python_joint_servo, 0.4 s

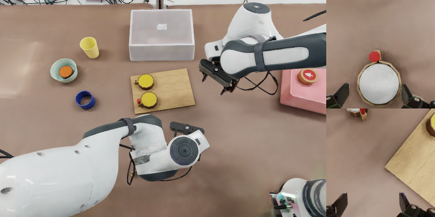R joints 9 12 24 -130 9 138 -113, 414 -210 124, -16 13 -98, 64 77 0, 84. L joints -96 37 18 -113 -6 154 -62, 166 -81 23, 18 -4 -98, -25 -97 -1, 84. Camera 19 -15 867, 37 1 -93, 0 -100 0
right.servo_j([0.155, 0.203, 0.415, -2.270, 0.160, 2.403, -1.975])
right.gripper.move(0.084)
left.servo_j([-1.677, 0.640, 0.317, -1.980, -0.103, 2.680, -1.084])
left.gripper.move(0.084)

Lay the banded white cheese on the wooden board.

right.gripper.move(0.085)
left.servo_j([-1.664, 0.681, 0.314, -1.943, -0.102, 2.690, -1.082])
left.gripper.move(0.085)
